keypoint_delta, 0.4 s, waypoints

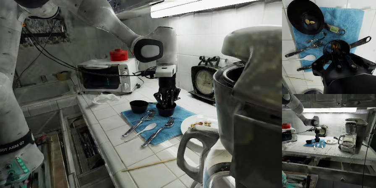R 97 341 676, 0 100 0, 87 0 49, 21. Camera 374, -3 36 93, 100 7 0

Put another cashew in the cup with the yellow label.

R504458497487499505499501500
